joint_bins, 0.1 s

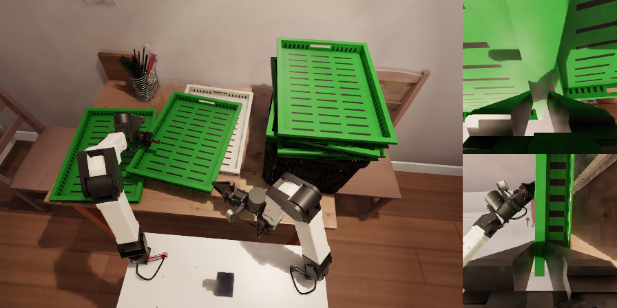R joints 50 119 30 87 -15 -90, 254 68 116, 42 90 -4, -4 -3 -100, 11. L joints 15 106 69 -16 17 21, 458 377 94, 61 -12 -78, 19 98 0, 17. Camera -177 -16 1004, 54 3 -84, 8 -100 2

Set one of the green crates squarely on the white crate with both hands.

120 130 131 128 121 127 0 123 136 139 126 126 126 0
